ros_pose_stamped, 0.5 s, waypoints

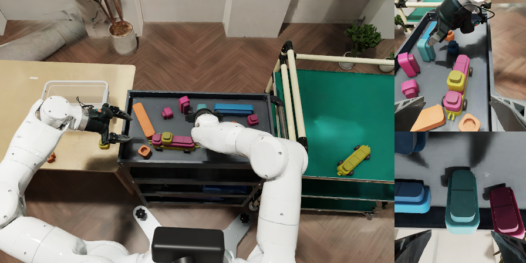R 621 -27 189, 72 5 -70, -7 100 0, 61. L 466 239 298, 16 -77 -62, -99 -17 -4, 67. Camera 8 -3 1199, 45 0 -89, 4 -100 3
right_pose: {position: {x: 0.6210, y: -0.0274, z: 0.1888}, orientation: {x: -0.032, y: 0.920, z: 0.012, w: 0.389}}
right_gripper: {position: 0.0606}
left_pose: {position: {x: 0.4664, y: 0.2394, z: 0.2980}, orientation: {x: 0.681, y: -0.587, z: 0.346, w: 0.268}}
left_gripper: {position: 0.0670}

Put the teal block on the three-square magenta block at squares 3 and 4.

right_pose: {position: {x: 0.6518, y: -0.0243, z: 0.1263}, orientation: {x: -0.029, y: 0.921, z: 0.013, w: 0.387}}
right_gripper: {position: 0.0615}
left_pose: {position: {x: 0.4665, y: 0.2394, z: 0.2979}, orientation: {x: 0.681, y: -0.587, z: 0.345, w: 0.268}}
left_gripper: {position: 0.0675}
